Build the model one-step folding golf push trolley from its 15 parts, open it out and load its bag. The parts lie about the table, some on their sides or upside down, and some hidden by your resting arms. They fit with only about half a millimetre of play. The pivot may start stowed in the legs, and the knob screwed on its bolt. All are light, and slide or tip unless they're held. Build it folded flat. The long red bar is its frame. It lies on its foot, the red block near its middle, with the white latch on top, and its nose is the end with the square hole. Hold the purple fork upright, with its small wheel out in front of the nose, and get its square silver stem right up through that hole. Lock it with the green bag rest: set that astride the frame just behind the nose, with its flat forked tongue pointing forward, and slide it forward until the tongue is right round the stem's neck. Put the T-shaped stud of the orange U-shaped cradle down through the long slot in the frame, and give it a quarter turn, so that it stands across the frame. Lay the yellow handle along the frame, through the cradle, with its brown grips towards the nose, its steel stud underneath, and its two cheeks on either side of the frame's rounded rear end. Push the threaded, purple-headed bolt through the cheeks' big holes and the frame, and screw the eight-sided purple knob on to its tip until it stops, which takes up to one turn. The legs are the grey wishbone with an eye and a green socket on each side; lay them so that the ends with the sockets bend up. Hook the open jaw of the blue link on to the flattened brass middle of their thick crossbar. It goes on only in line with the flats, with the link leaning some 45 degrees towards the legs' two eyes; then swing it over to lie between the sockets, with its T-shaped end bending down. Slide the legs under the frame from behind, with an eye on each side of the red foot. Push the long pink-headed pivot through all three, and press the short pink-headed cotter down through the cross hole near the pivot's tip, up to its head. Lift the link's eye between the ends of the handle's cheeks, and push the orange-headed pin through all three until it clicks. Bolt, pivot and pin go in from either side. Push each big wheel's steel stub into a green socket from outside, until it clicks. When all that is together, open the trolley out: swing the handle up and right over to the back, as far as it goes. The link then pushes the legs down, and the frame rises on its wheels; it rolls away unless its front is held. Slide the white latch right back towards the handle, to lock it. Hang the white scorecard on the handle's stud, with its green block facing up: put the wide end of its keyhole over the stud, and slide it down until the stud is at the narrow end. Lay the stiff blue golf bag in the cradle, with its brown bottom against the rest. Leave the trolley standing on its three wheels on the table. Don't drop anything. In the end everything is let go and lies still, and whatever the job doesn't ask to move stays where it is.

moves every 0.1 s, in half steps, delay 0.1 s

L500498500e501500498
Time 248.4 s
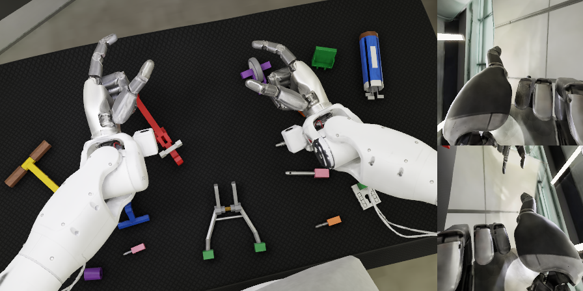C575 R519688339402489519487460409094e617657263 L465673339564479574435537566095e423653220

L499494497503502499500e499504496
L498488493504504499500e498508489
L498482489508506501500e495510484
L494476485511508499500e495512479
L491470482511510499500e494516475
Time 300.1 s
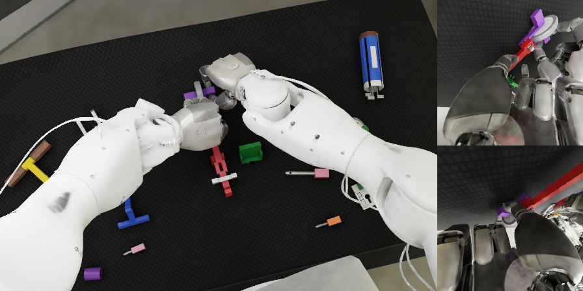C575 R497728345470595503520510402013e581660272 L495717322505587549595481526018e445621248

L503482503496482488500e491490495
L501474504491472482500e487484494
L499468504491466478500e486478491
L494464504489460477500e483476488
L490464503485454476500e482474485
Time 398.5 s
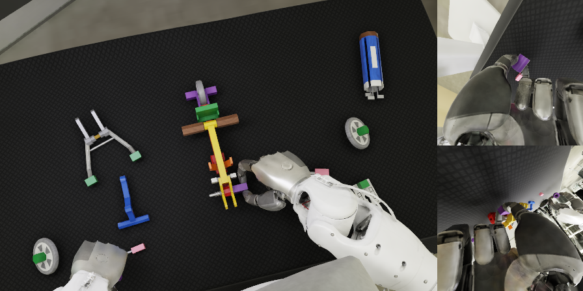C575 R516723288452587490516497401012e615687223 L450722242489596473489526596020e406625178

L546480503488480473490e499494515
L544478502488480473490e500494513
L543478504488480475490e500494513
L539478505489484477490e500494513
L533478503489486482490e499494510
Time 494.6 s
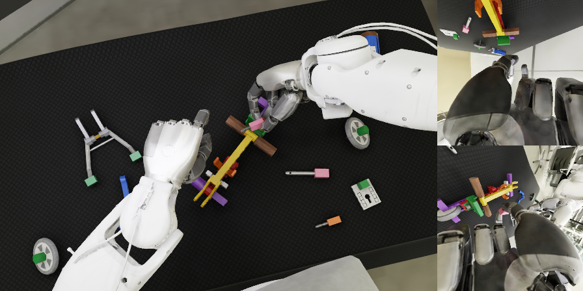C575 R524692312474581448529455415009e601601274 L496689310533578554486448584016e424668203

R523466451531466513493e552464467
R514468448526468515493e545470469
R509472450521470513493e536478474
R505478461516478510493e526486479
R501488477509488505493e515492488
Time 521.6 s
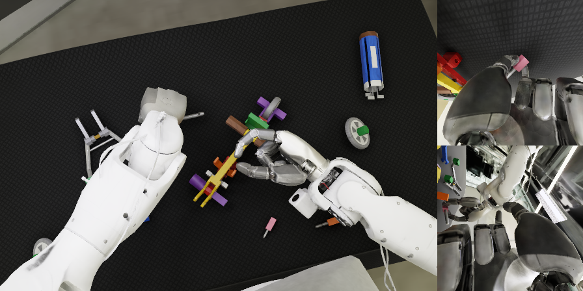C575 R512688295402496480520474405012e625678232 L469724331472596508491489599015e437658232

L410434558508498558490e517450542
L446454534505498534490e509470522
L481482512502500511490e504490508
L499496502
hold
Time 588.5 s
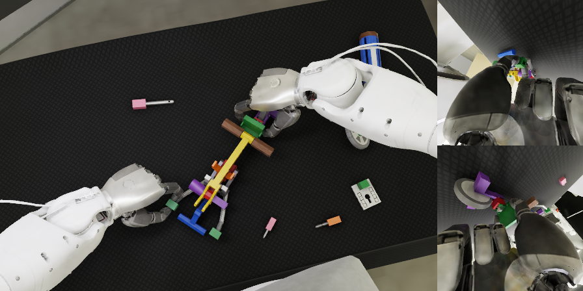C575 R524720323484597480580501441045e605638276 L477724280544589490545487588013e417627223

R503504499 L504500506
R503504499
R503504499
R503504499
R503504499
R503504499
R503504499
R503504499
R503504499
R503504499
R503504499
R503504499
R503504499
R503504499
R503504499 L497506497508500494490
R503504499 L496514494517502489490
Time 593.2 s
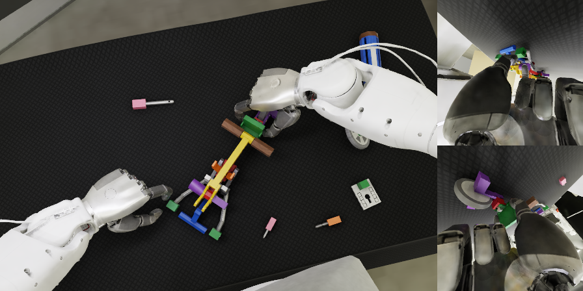C575 R524720323484597480580501441045e605638276 L471721280552585503543470585020e414631217

R503504499 L481518585495482521500e518508534
R503504499 L472520617495472528500e528512548
R503504499 L470518638495466532500e538518555
R503504499 L467512645496460535500e545522560
R503504499 L466504641496456535500e550522557
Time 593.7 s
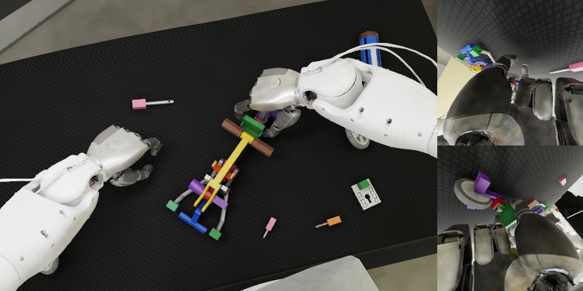C575 R524720323484597480580501441045e605638276 L463726312525596510523484596020e422634227

R503504499 L467496626496456530500e553522554
R503504499 L473492603497458527500e553520548
R503504499 L478490577497462522500e546518537
R503504499 L484490552496472518500e537514528
R503504499 L491494526497484509500e522508516
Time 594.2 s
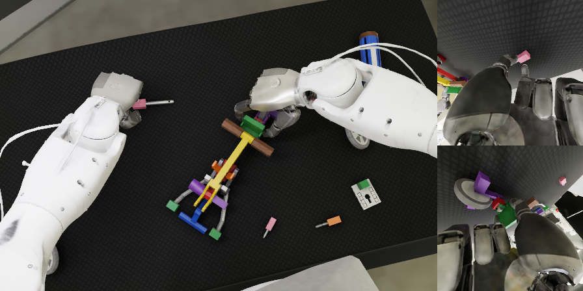C575 R524720323484597480580501441045e605638276 L455724337497599510489490599020e433639239

R503504499 L499498508499494504500e509504505
R503504499
R503504499
R503504499
R503504499
R503504499
R503504499
R503504499
R503504499
R503504499
R503504499
R503504499
R503504499
R503504499
R503504499 L499508502500500500510
R503504499 L499516502500500500510
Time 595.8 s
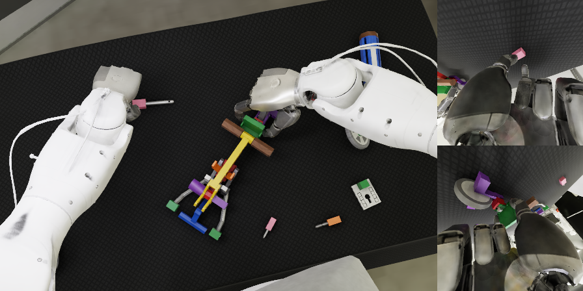C575 R524720323484597480580501441045e605638276 L454724339495599509486490599024e436641240

R503504499 L500520500500502500505
R503504499 L499520502
R503504499 L501518503
R503504499 L501518503
R503504499 L499518502
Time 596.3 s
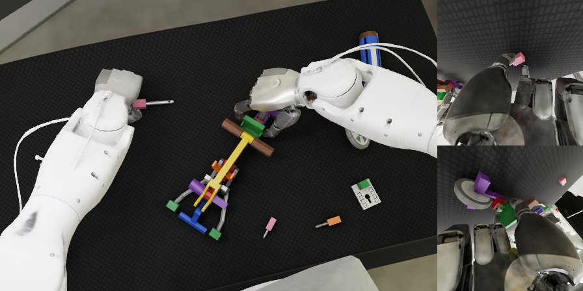C575 R524720323484597480580501441045e605638276 L454729339495599509487490599029e438643241

R503504499 L500518500
R503504499 L502512501
R503504499 L502504501
R503504499
R503504499 L500500500500500500470
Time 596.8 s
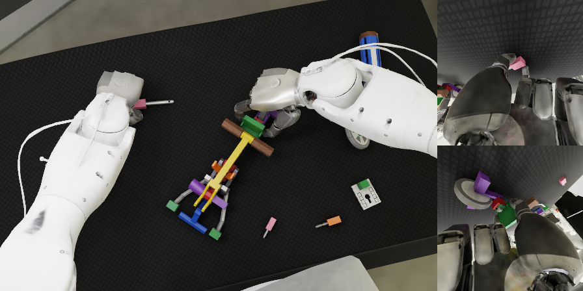C575 R524720323484597480580501441045e605638276 L454732339495599509487490599029e440645242

R503504499 L500500500500500500470
R503504499 L500500500500500500487
R503504499 L500500500500500500487
R503504499 L500500500500500500487
R503504499 L500488500
R503504499 L500476500
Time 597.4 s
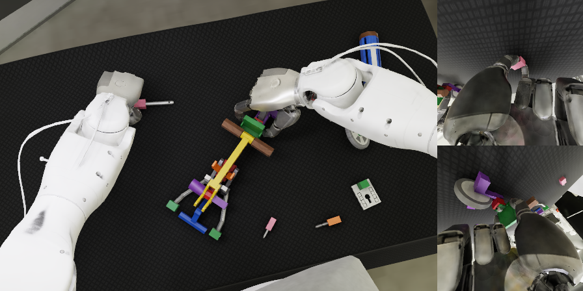C575 R524720323484597480580501441045e605638276 L454731339495599509487490599015e439644242

R503504499 L497474501
R503504499 L497474501
R503504499 L497472501
R503504499 L497476501
R503504499 L498488499
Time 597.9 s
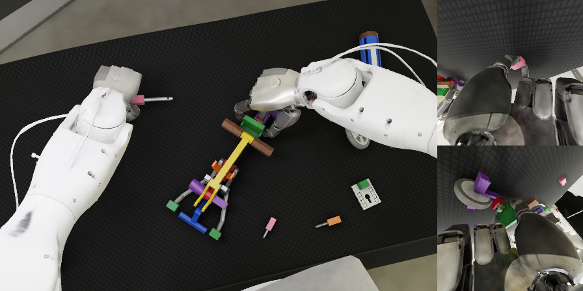C575 R524720323484597480580501441045e605638276 L454724339495599509487490599015e436641241

R503504499
R503504499
R503504499
R503504499
R503504499
R503504499
R503504499
R503504499
R503504499
R503504499
R503504499
R503504499
R503504499 L518500496503512499490e498498499
R503504499 L563502477507540498490e492488497
R503504499 L606508445508570496490e487478495
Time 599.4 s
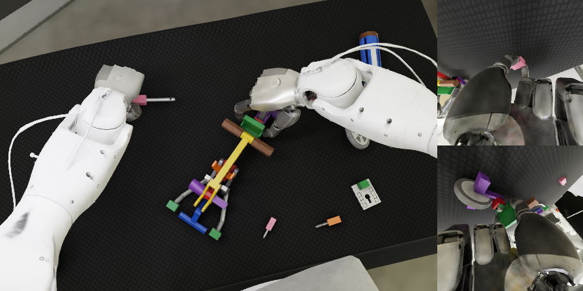C575 R524720323484597480580501441045e605638276 L460724337497599512501488599015e435639240

R503504499 L619514412504584493490e485476495
R503504499 L599516397500578494490e487478494
R503504499 L557512420497550497490e491484497
R503504499 L519504469498518499490e496494499
R503504499 L503500497
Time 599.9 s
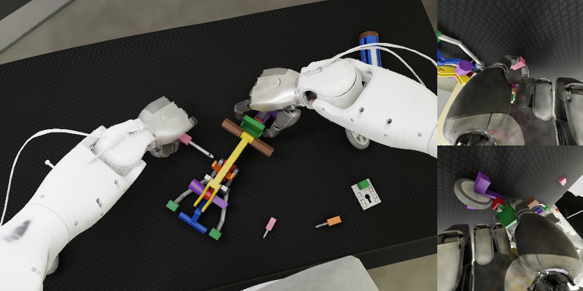C575 R524720323484597480580501441045e605638276 L481727317508599511552486585015e432634239

R503504499
R503504499
R503504499
R503504499
R503504499
R503504499
R503504499
R503504499
R503504499
R503504499
R503504499
R503504499
R503504499 L503500497
R503504499 L504500495501500498490
R503504499 L503500497
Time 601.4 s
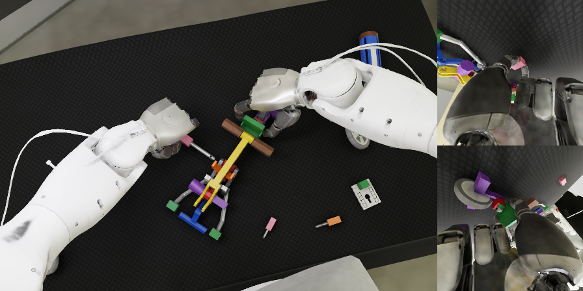C575 R524720323484597480580501441045e605638276 L482727317509599511552486584015e432634239

R503504499 L503500497501498498490
R503504499 L505498498
R503504499 L505498498501498498490
R503504499 L505498498
R503504499 L503500497501498498490
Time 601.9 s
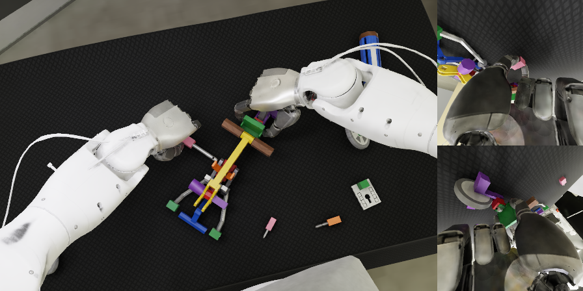C575 R524720323484597480580501441045e605638276 L483727316510599512551485585015e432634238

R503504499
R503504499
R503504499
R503504499
R503504499
R503504499
R503504499
R503504499
R503504499
R503504499
R503504499
R503504499
R503504499
R503504499 L502500501
R503504499 L503498499
R503504499 L506500496
R503504499 L506500496
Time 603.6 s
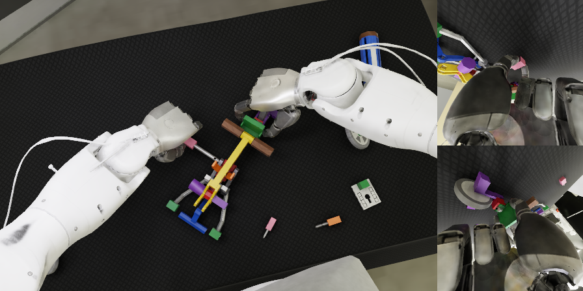C575 R524720323484597480580501441045e605638276 L484726315511599512550484585015e431634238

R503504499 L506500496
R503504499 L504500495
R503504499 L504500495
R503504499 L506500496
R503504499 L504504499
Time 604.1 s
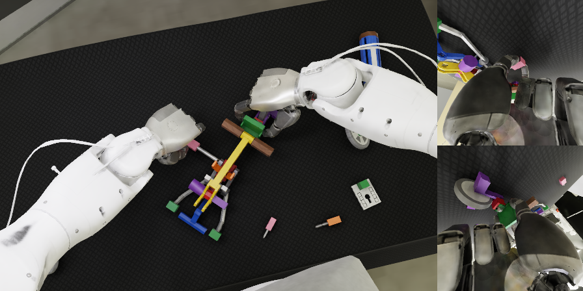C575 R524720323484597480580501441045e605638276 L486726314511599512550484585015e431634238

R503504499 L502508501
R503504499 L502508501
R503504499 L504508501
R503504499 L502506501
R503504499 L502504501
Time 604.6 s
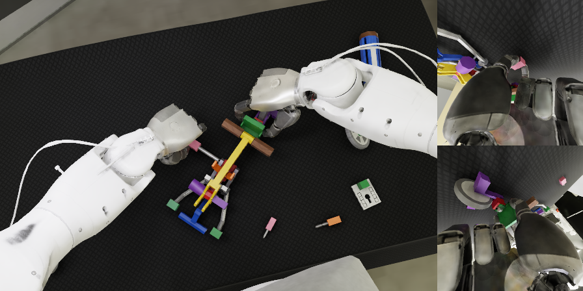C575 R524720323484597480580501441045e605638276 L486728315511599512550484585015e432635239

R503504499 L502506501
R503504499 L502506501
R503504499 L503502499
R503504499 L505500498
R503504499 L506500496
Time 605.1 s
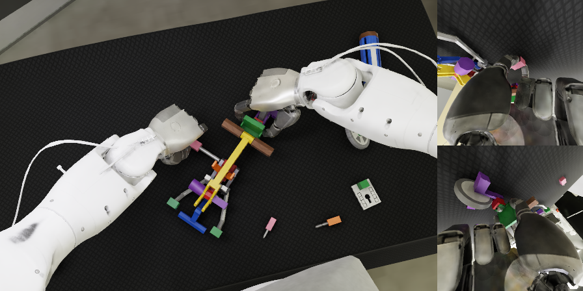C575 R524720323484597480580501441045e605638276 L487729315511599512550484585015e432636239

R503504499 L506500496
R503504499 L506500496
R503504499 L506500496
R503504499 L505500498
R503504499 L505500498
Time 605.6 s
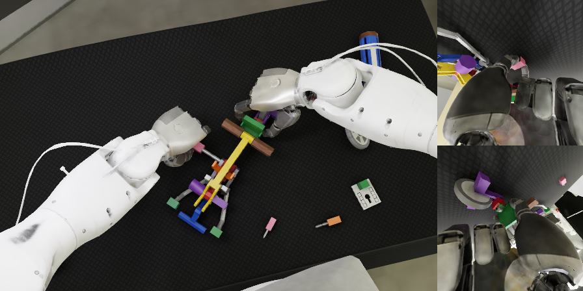C575 R524720323484597480580501441045e605638276 L488729314511599512550484585015e432636239

R503504499
R503504499
R503504499
R503504499
R503504499
R503504499
R503504499
R503504499
R503504499
R503504499
R503504499
R503504499
R503504499
R503504499 L503500497
R503504499 L506500496
R503504499 L503502497
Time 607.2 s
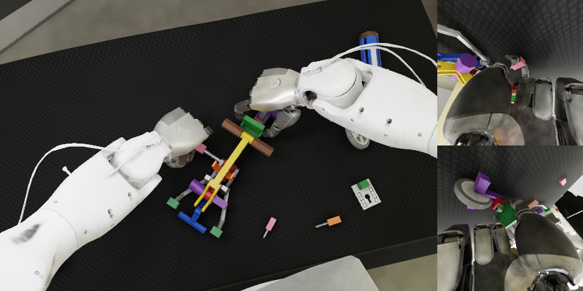C575 R524720323484597480580501441045e605638276 L489729313511599512550484585015e432635239

R503504499 L503500497
R503504499 L506500496
R503504499 L506500496
R503504499 L506500496
R503504499 L506500496
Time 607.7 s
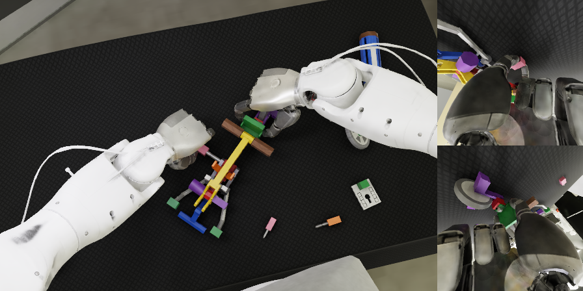C575 R524720323484597480580501441045e605638276 L491729312511599512550484585015e432635239

R503504499 L503500497
R503504499
R503504499
R503504499
R503504499
R503504499
R503504499
R503504499
R503504499
R503504499
R503504499
R503504499
R503504499
R503504499
R503504499 L503500499
R503504499 L506500496
R503504499 L506500496
R503504499 L503500497
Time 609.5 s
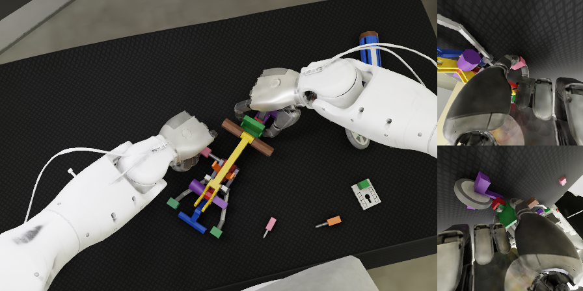C575 R524720323484597480580501441045e605638276 L492729311511599512550484585015e432635239

R503504499 L505500498
R503504499 L506500496
R503504499 L506500496
R503504499 L505502498
R503504499 L505502498
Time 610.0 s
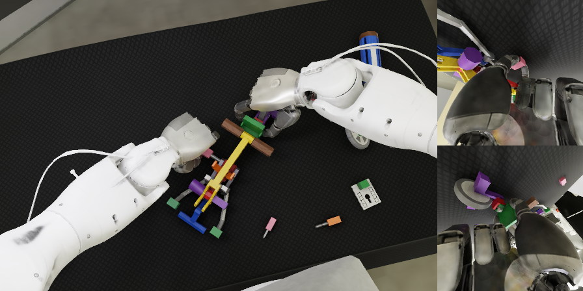C575 R524720323484597480580501441045e605638276 L493729310511599512550484585015e432635239

R503504499 L506500496
R503504499 L508500496
R503504499
R503504499
R503504499
